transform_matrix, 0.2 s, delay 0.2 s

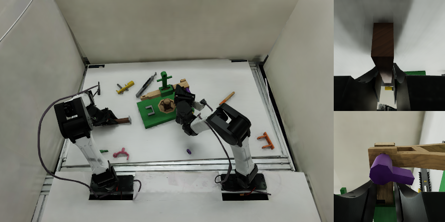R 441 -23 170, 99 -16 1, 1 2 -100, 24. L 333 336 22, 3 -32 -95, 99 11 0, 16. Camera -191 23 964, 53 2 -85, -1 -100 -3
right matrix: -0.162 0.010 0.987 0.441 -0.987 0.018 -0.163 -0.023 -0.019 -1.000 0.007 0.170; gripper: 0.024
left matrix: -0.108 0.994 0.034 0.333 0.942 0.113 -0.316 0.336 -0.318 -0.003 -0.948 0.022; gripper: 0.016

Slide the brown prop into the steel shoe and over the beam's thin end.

right matrix: -0.162 -0.005 0.987 0.441 -0.986 0.033 -0.161 -0.022 -0.032 -0.999 -0.010 0.171; gripper: 0.000
left matrix: -0.090 0.996 0.014 0.327 0.949 0.090 -0.304 0.337 -0.304 -0.014 -0.953 0.040; gripper: 0.000
